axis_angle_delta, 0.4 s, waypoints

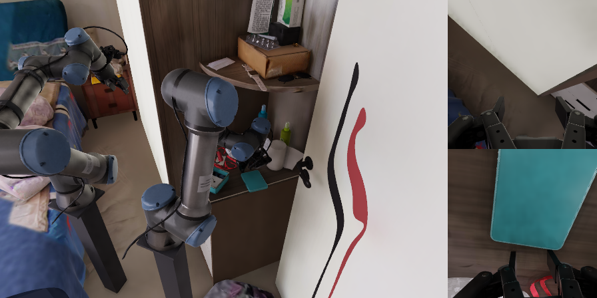R 459 -382 18, 15 21 -97, -82 57 0, 42. L 357 186 361, 46 -1 -89, -3 -100 -1, 67. Camera -525 -695 957, 72 31 -62, 40 -92 0

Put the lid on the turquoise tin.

right position: -1.7 -2.1 -0.2; rotation: 0.47 -0.41 0.78 0.1; gripper: 4.1
left position: -2.5 -13.2 -7.2; rotation: 0.03 -0.09 -1.00 1.6; gripper: 5.5
